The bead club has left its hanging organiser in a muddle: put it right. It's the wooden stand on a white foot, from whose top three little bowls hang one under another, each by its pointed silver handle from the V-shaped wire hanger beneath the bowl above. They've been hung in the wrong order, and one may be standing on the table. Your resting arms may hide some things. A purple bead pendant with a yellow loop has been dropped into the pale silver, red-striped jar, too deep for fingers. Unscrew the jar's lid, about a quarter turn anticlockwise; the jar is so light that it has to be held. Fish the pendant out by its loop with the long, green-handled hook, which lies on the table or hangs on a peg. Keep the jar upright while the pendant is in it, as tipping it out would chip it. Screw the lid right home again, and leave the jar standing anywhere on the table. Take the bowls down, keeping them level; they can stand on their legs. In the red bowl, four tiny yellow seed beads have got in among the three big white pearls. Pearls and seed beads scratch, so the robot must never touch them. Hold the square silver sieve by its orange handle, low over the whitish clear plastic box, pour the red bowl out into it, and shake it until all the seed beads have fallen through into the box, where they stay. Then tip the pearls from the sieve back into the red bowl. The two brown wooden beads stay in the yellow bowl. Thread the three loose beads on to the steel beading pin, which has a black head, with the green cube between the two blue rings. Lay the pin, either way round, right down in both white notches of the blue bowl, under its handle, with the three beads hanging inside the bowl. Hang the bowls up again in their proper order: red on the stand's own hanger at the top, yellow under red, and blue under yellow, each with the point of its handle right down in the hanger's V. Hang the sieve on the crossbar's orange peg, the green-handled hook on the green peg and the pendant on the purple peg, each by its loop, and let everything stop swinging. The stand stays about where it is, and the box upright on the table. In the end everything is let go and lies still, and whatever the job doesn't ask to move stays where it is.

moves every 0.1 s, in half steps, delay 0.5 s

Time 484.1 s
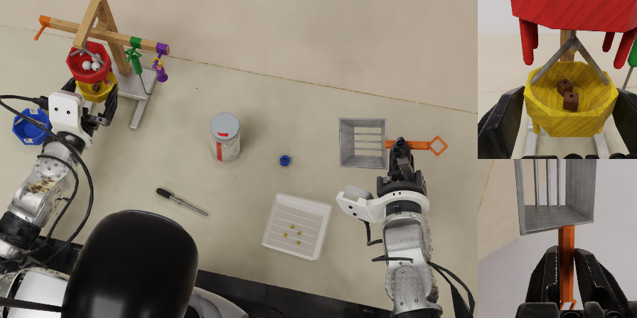C570 R560694326513527595455416530012e551672237 L440719365525512596597501475064e408715279

hold
hold
hold
hold
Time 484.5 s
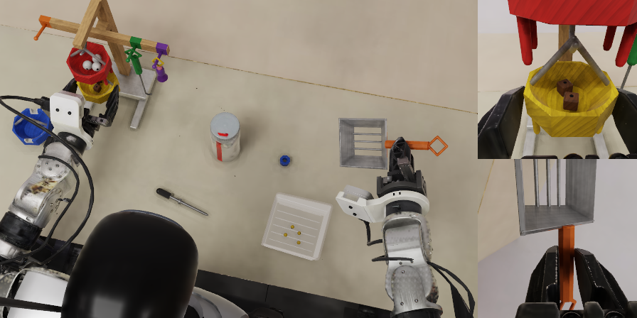C570 R560694326513527595455416530012e551672237 L440719365525512596597501474064e408716279

hold
R449500483523474492490 L500500500500500498519
R397500465547448483490 L500500500500500498519
R357502452560428477490 L500500500500500498517
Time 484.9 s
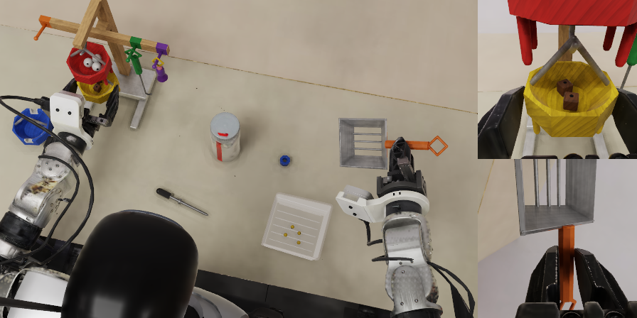C570 R560694326513527595455416530012e551673236 L440719365525512596597501474064e408716279

R340500452560418477490
R337500453558414484490 L490496465
R335500453553412487490 L481492430
R335506453545410491490 L489476404492520494500
R337514453535410494490 L503454401489540486500
